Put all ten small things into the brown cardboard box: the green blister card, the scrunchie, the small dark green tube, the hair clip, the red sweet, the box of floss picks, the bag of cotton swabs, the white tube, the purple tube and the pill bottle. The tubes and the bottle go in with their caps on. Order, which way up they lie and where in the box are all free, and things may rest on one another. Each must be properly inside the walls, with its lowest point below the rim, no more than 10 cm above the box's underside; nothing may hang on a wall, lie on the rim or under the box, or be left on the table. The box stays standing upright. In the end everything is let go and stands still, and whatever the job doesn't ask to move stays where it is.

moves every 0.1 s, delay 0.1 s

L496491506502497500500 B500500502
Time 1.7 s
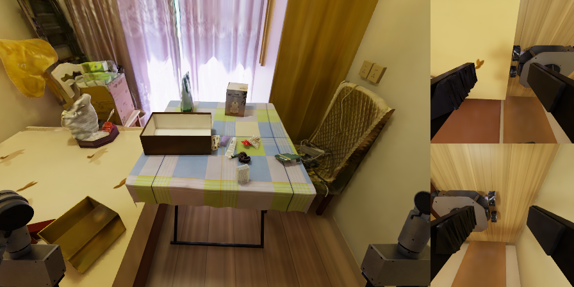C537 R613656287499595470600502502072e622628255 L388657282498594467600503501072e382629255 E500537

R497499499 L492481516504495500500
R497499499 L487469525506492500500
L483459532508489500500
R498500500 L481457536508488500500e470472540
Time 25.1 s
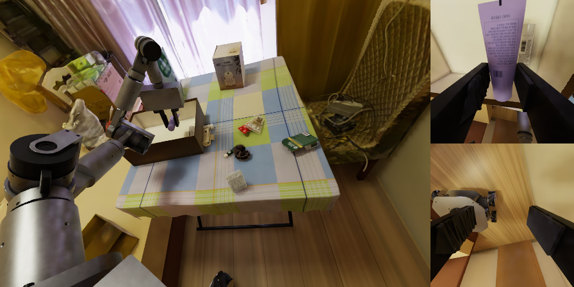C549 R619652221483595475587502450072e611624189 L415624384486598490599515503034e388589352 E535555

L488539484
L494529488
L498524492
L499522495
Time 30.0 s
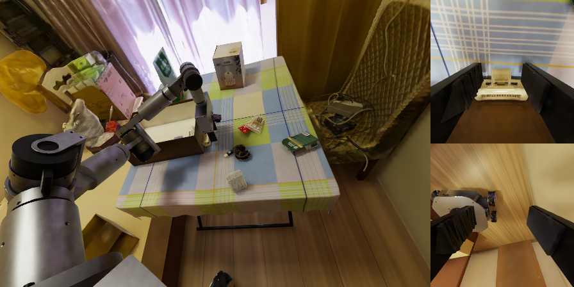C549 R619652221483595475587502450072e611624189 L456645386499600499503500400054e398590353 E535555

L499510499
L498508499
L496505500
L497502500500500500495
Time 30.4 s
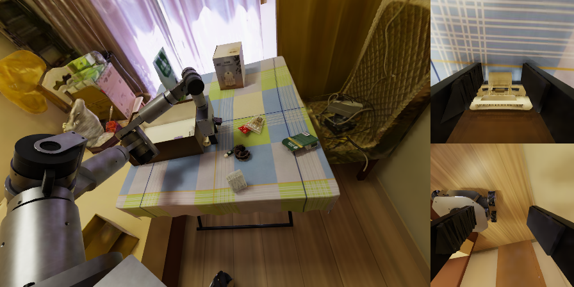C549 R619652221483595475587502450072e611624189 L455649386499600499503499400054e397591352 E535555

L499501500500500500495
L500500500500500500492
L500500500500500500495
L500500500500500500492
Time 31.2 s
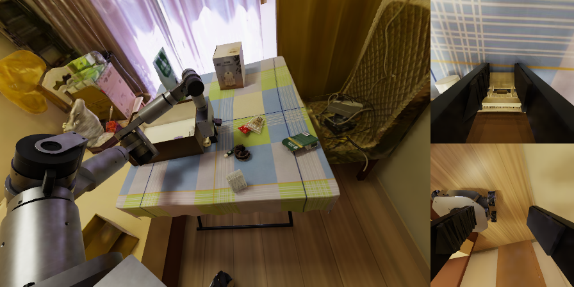C549 R619652221483595475587502450072e611624189 L455649386499600499503499400032e397591352 E535555

L500500500500500500495
L500500500500500500492
L500500500500500500495
L500500500500500500495
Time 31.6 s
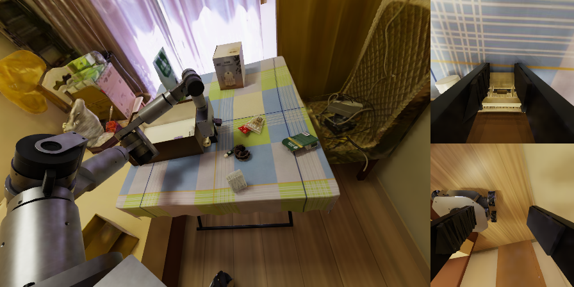C549 R619652221483595475587502450072e611624189 L455649386499600499503499400032e397591352 E535555

L499500500500500500495
L500500500500500500506
hold
hold
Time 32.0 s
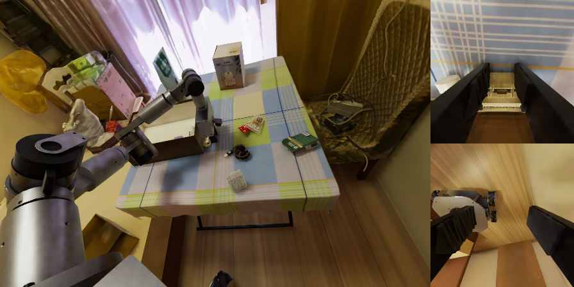C549 R619652221483595475587502450072e611624189 L455649386499600499503499400032e397591352 E535555

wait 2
L502496500
L506492500
L507491501
L507491501
L507490500
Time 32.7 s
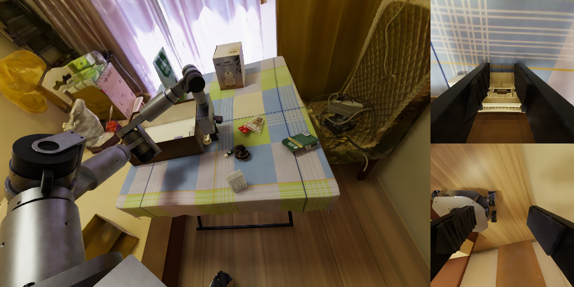C549 R619652221483595475587502450072e611624189 L457645387499600500503500400032e400590353 E535555

L507488500
L509477500
L510466500
L510452502
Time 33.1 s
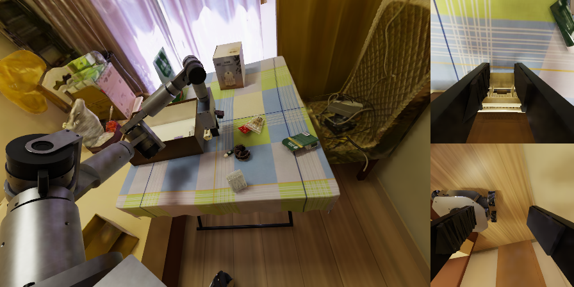C549 R619652221483595475587502450072e611624189 L460636386498600499503499400032e405586356 E535555

L510442502
L491445504500500498500
L472451505498500498500
L454470506496499500500e477490503
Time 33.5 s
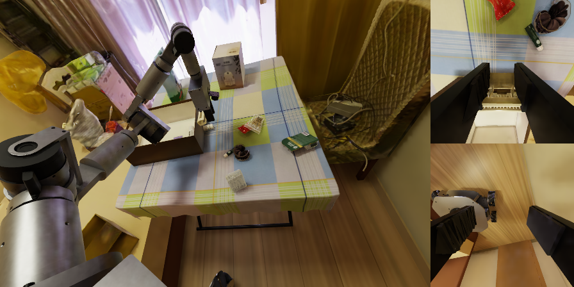C549 R619652221483595475587502450072e611624189 L456613387499600497503498400032e405579359 E535555

L444486506495499499500e464496498
L438496506495499499500
L437500505495499500500
L437507503495499501500
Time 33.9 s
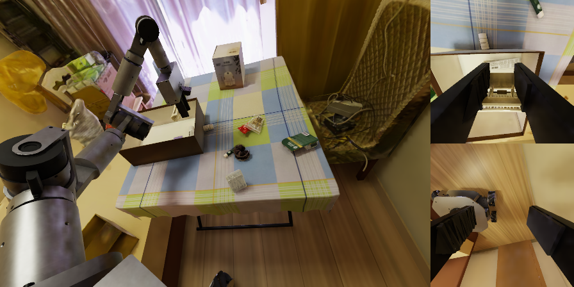C549 R619652221483595475587502450072e611624189 L430610389500599490503490401032e389576358 E535555

L438513501495499500500
L443525495494499500500
L449536491494499501500e462508477
L462543487494499501500e474516478
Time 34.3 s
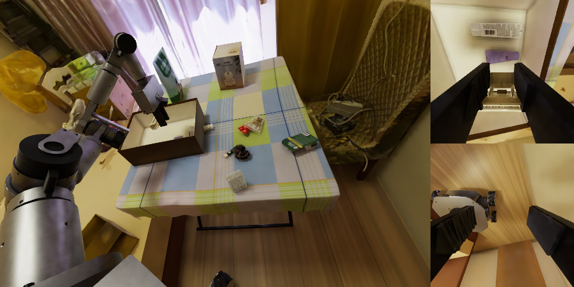C549 R619652221483595475587502450072e611624189 L406620388500598481503481402032e372576350 E535555

L475548483494499501500
L487540485495500501500
L494531488496500501500
L498524493
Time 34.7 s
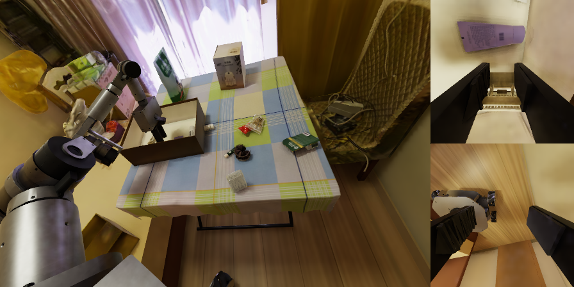C549 R619652221483595475587502450072e611624189 L400637382500597475503475403032e365583343 E535554

L499521496
L500518498
L500516499
L500509500
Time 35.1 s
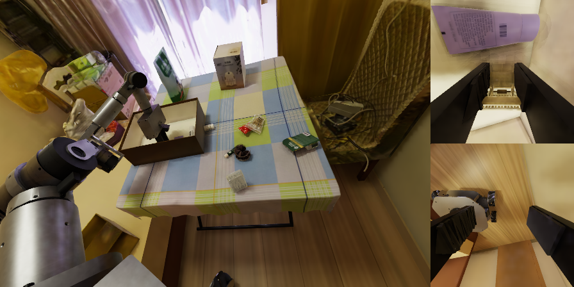C549 R619652221483595475587502450072e611624189 L400644381500597474504474403032e365586341 E535554

hold
hold
hold
L500499500500500500514
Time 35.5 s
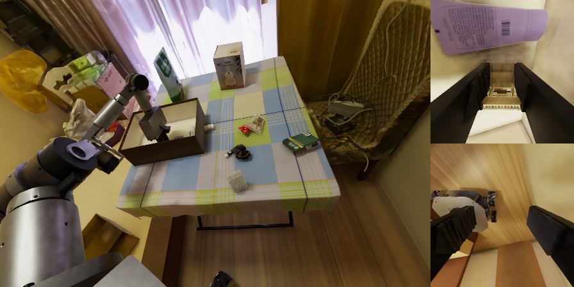C549 R619652221483595475587502450072e611624189 L400645381500597474504474404032e365586341 E535554

L500499500500500500512
hold
L500499500
L500493500
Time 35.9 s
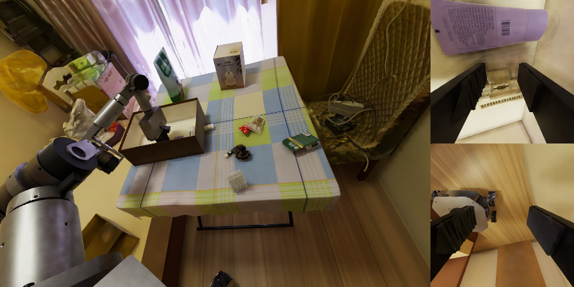C549 R619652221483595475587502450072e611624189 L400645381500597474504474404044e365586341 E535554

L500489500
L501483500
L501479500
L502466502
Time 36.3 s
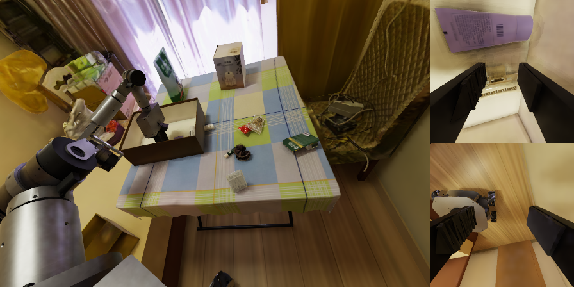C549 R619652221483595475587502450072e611624189 L400638381500597474504474404044e366583343 E535555

L503454502
L515451507
L526451511
L540462515503499500500
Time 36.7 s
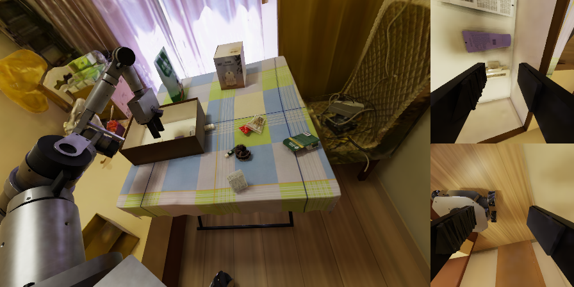C549 R619652221483595475587502450072e611624189 L405618383499596473504473404044e373577350 E535555

L552472519506498501500
L557483520507499502500
L560491521507499502500
L560496520507499502500
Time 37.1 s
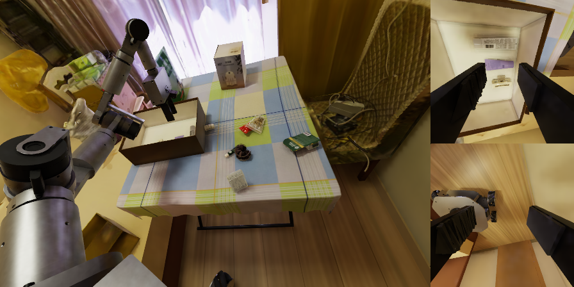C549 R619652221483595475587502450072e611624189 L428610391496598482508483402044e393573359 E535555

L560498520507498502500
L554510519506498502500
L549521517506499502500
L525533510505499503500e520515495
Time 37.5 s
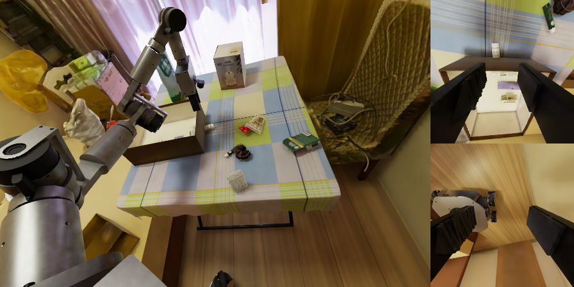C549 R619652221483595475587502450072e611624189 L452615400494600493511493401044e410574362 E535555

L505541503504499503500e499524492
L495537500503498502500
L492529499503499502500
L495516499
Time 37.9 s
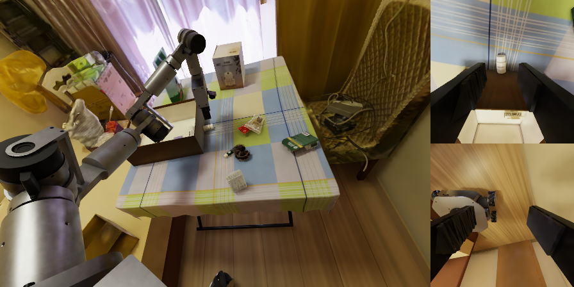C549 R619652221483595475587502450072e611624189 L452630401491600498512500401044e412580360 E535555

L497504499
hold
hold
L499513501500498501500
L498525502500497502500
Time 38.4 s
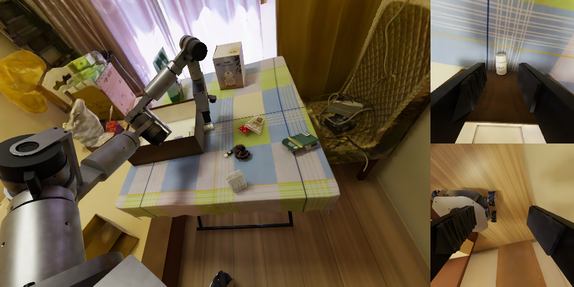C549 R619652221483595475587502450072e611624189 L452632402490599499514500401044e411582359 E535555

L496527500499498502500
L497525500499498502500
L497521500
L497517499
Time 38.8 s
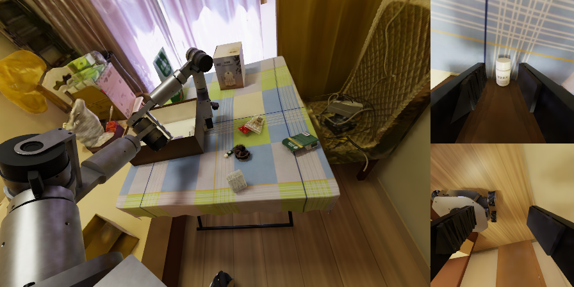C549 R619652221483595475587502450072e611624189 L451643402488599498517500401044e410585357 E535555

L497515499
L498514499
L498508499500500500495
L499503500500500500495
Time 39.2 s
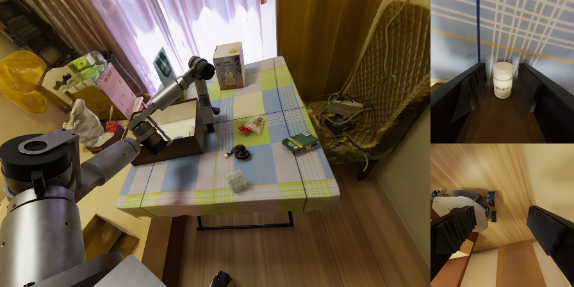C549 R619652221483595475587502450072e611624189 L450649402487599498517500401040e410587356 E535555

L499501500500500500492
L499500500500500500495
L500500500500500500492
L500500500500500500495
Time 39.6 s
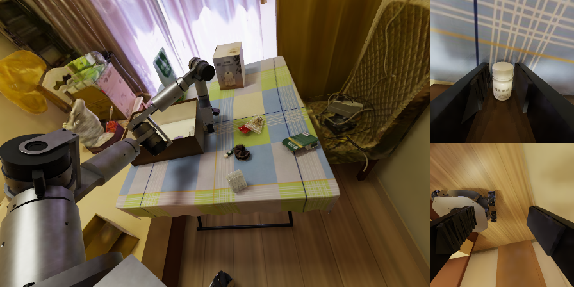C549 R619652221483595475587502450072e611624189 L450649402487599498517500401027e409587356 E535555

L500500500500500500492
L499500500500500500495
L499499500500500500492
L500500500500500500495
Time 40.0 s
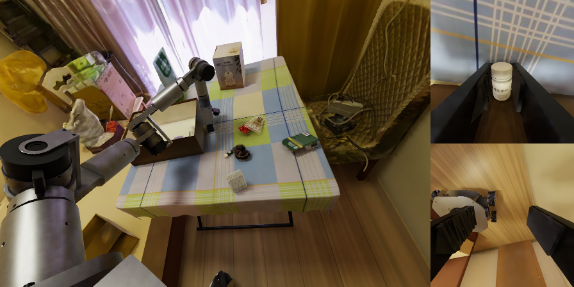C549 R619652221483595475587502450072e611624189 L450649402487599498517500401023e410587356 E535555

L502496500500500500492
L504492500500500500495
L506490500500500500495
L506490500500500500495
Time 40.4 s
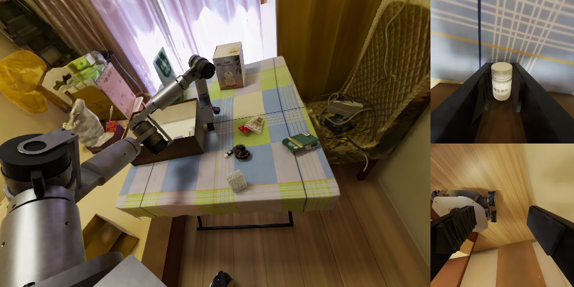C549 R619652221483595475587502450072e611624189 L451646402487599498516500401023e411586356 E535555

L505490500500501500506
L505490500
L506485501500506500500
L506480501501511500500
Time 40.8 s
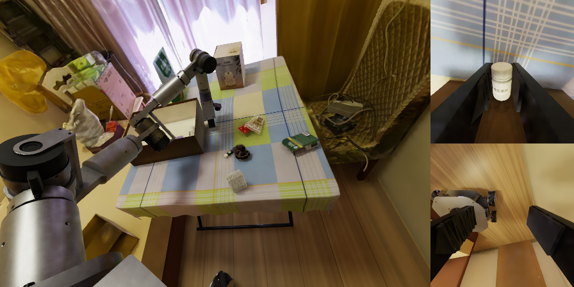C549 R619652221483595475587502450072e611624189 L454641402487599498512500401023e414584358 E535555

L509468501501516500500
L511458501500522500500
L506449503500526499500
L498444504501528500500
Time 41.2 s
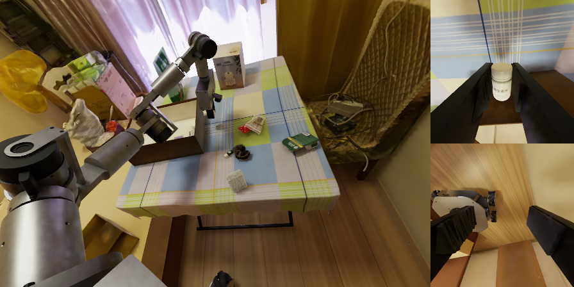C549 R619652221483595475587502450072e611624189 L457624402487599502478499402023e415577360 E535555

L478454506501528500500
L460465508501529499500
L447483508501528500500
L442497508501528501500
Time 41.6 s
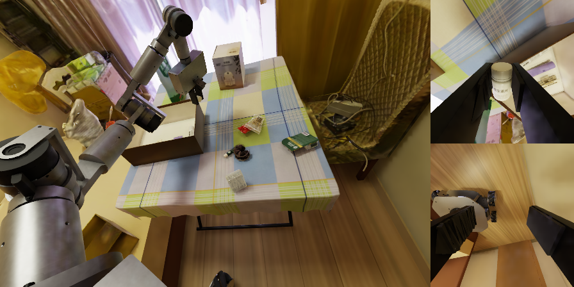C549 R619652221483595475587502450072e611624189 L443609405489599509437500423023e402570361 E535555

L443513507500528501500
L446525506500528501500e439503481
L457539504500528501500e446505478
L468550502500527501500
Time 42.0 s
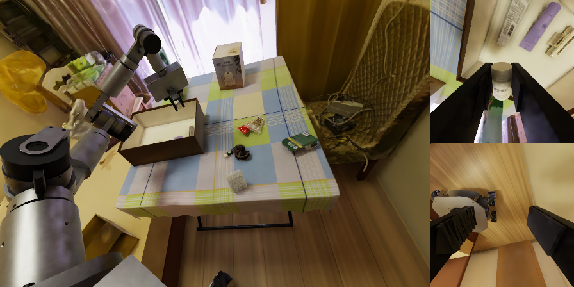C549 R619652221483595475587502450072e611624189 L422618409495599513409501459023e379571355 E535555

L478554499500526502500
L486553498500525502500
L492540498499516502500
L495528498499507501500
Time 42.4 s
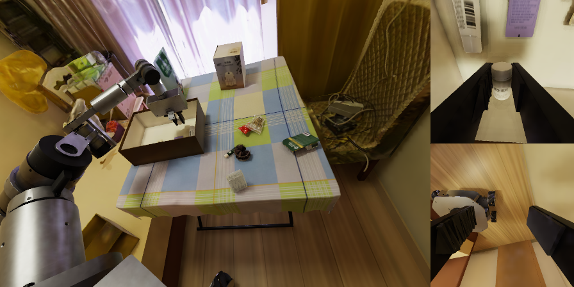C548 R619652221483595475587502450072e611624189 L416639408498599513400499493023e367572349 E535554

L499521500500504500500
L499519499
L500510499
L500502499
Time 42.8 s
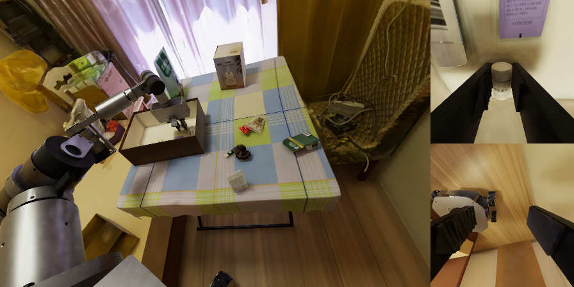C548 R619652221483595475587502450072e611624189 L417647408499599513400499497023e367575348 E535554

hold
hold
L500500500500499500514
L500500500500499500513
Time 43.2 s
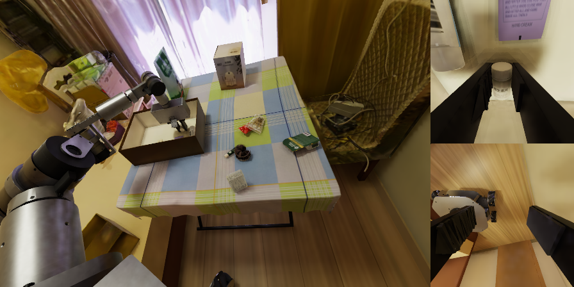C548 R619652221483595475587502450072e611624189 L417647408498599513400499496033e367575347 E535554

L500499500
hold
L500487500
L500476500
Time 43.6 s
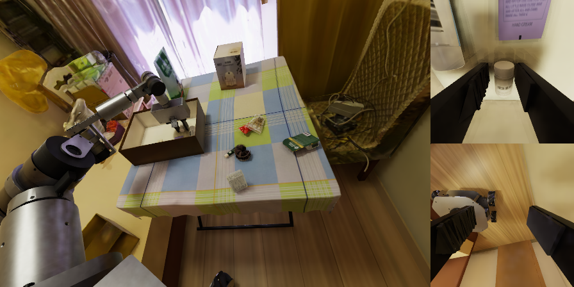C549 R619652221483595475587502450072e611624189 L416645408498599513400498496036e367573348 E535555

L505460501501503500500
L508447500501505500500
L519445499501506499500
L529447497501506499500
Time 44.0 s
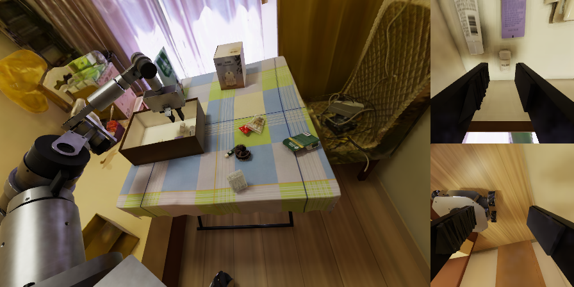C549 R619652221483595475587502450072e611624189 L420624407498599514400498502036e372569352 E535555

L541456495501506499500
L551464495501506498500
L557473493501506498507
L560481491501506499507
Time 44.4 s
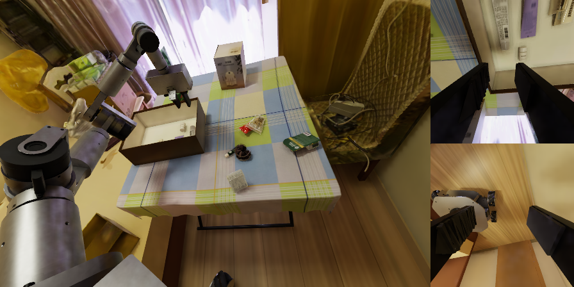C549 R619652221483595475587502450072e611624189 L440609404500599514401499511041e388569359 E535555

L561488490500507499506
L561493490500507499505
L560498490500506499506e554503502
L560501489500506500505e553502499
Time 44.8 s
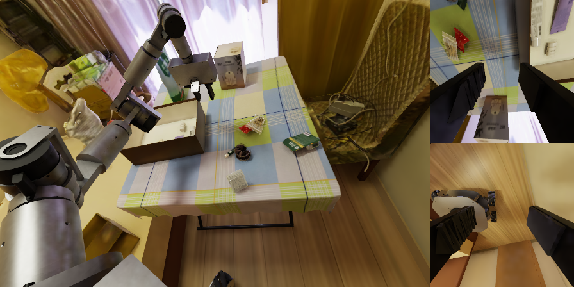C549 R619652221483595475587502450072e611624189 L465606400502599514402499520051e411570362 E535555

L561505488500506500506
L559508489501506500505
L556516489501506500500
L553522490500506500500
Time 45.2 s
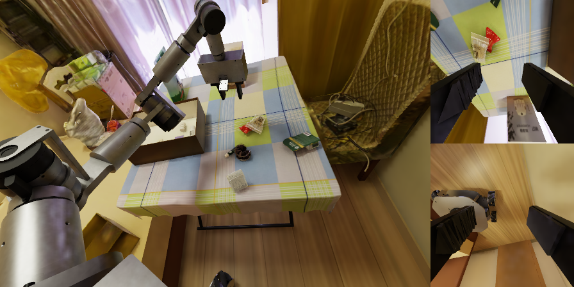C549 R619652221483595475587502450072e611624189 L491610396504599515404499528056e430570360 E535555

L543533491500506500500
L535543492500506500500
L519541495500505501500
L507534497500503501500
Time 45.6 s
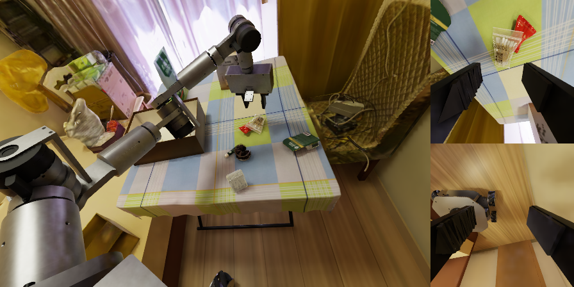C549 R619652221483595475586502450072e611624189 L507626393506599515407500537056e440574356 E535555

L501518499
L499504499
hold
hold
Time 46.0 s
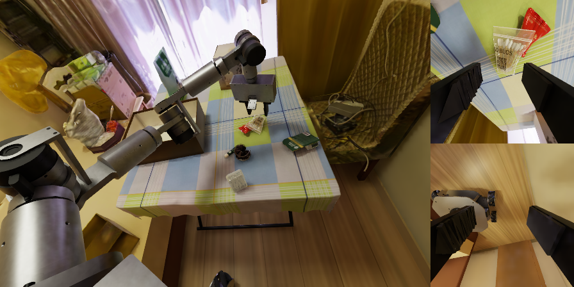C549 R619652221483595475587502450072e611624189 L506631393505599515407499538056e439577355 E535555

L497510506500506499505
L495519512500512499505
L494520510500508501500
L497517507500504501500
L499516504
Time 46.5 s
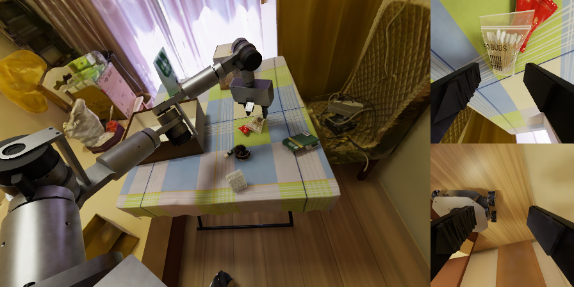C549 R619652221483595475587502450072e611624189 L505638398507599514413499550061e438579355 E535555

L500516502
L501515501
L501515501
L501515502
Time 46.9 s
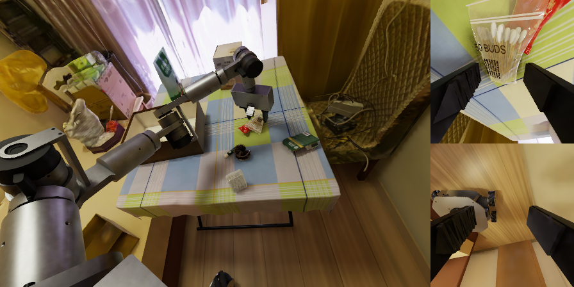C549 R619652221483595475587502450072e611624189 L506645398507599514413500550061e438581354 E535555

L500514502
L500508500500500500495
L500502500500500500495
L500500500500500500492
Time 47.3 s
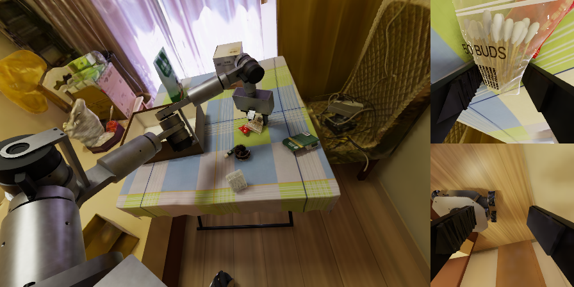C549 R619652221483595475587502450072e611624189 L506649398507599514413499550057e438582353 E535555

L500500500500500500492
L499500500500500500492
L499500500500500500492
L500500500500500500492
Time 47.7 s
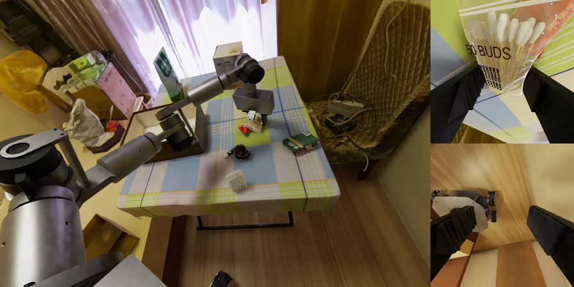C549 R619652221483595475587502450072e611624189 L506649398507599514413500550047e438582353 E535555

L500500500500500500495
L500500500499500500495
L499486499500499500506
L498473497
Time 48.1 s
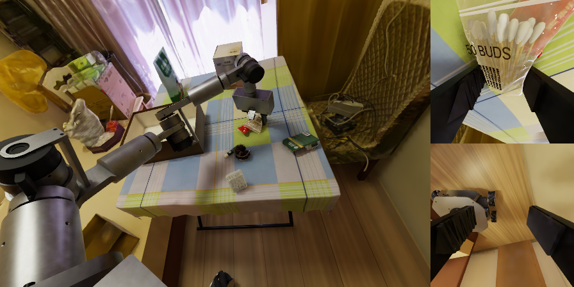C549 R619652221483595475587502450072e611624189 L505647398506599513413499550047e439580354 E535555

L494457498499487500500
L488445500498475500500
L476446501499474499500
L464451500499473500500
